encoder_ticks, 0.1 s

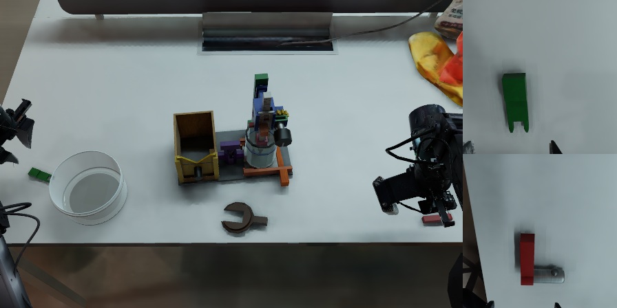R joints -5 110 92 -71 18 -100, 364 -379 89, -4 -33 -94, 99 12 -8, 30. L joints 23 136 134 -87 0 -49, 427 483 88, 0 0 -100, 95 -31 0, 38. Camera -4 -5 852, 51 4 -86, 6 -100 0
1996,3296,3096,1235,2255,911,30,2308,3597,3577,1063,2052,1492,38

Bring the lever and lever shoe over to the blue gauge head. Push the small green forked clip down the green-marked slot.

1989,3300,3071,1266,2256,903,30,2309,3585,3526,1102,2051,1491,37
